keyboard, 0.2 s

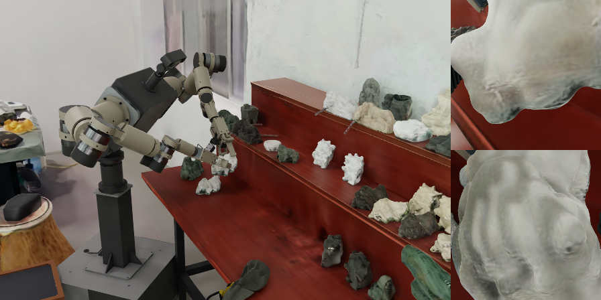R -14 673 1689, 54 52 66, 77 1 -64, 75. L 22 668 1714, 33 61 -73, -23 80 56, 65. Camera 861, 0 34 94, 100 0 0

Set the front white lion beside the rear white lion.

R> a31 r30 s37 q1 L> x41
